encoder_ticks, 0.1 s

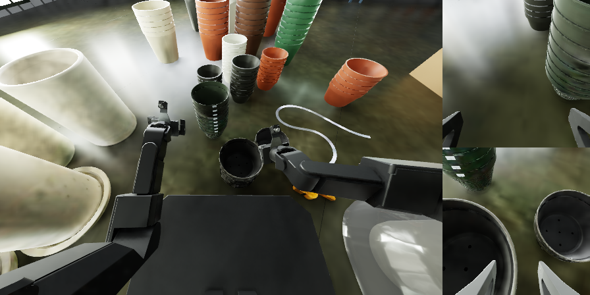R joints -36 43 86 -119 -59 -63 24, 489 -157 300, 69 16 -71, 23 -97 0, 41. L joints 8 -9 0 96 1 -1 -46, 612 263 330, 85 7 -52, 0 -99 -14, 99. Torso joints 323. Base. Camera 218 24 768, 50 1 -86, 1 -100 -1
1637,2542,3023,696,1382,1329,2319,41,2134,1945,2051,3146,2063,2033,1530,99,323,0,0,2048

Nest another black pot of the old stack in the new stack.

1640,2541,3024,699,1383,1339,2310,42,2134,1945,2051,3146,2063,2033,1530,99,323,0,0,2048
